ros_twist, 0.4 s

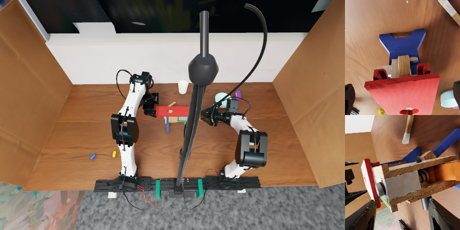R 350 -147 163, 37 83 -42, -20 -37 -91, 47. L 383 120 191, 1 -33 -94, 99 -12 5, 87. Camera -184 42 995, 55 -2 -84, -2 -100 1

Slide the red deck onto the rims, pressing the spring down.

right_twist: {linear: {x: 0.017, y: -0.006, z: 0.001}, angular: {x: 0.02, y: 0.04, z: 0.02}}
right_gripper: {position: 0.047}
left_twist: {linear: {x: -0.003, y: 0.028, z: -0.026}, angular: {x: -0.05, y: -0.62, z: -0.83}}
left_gripper: {position: 0.084}
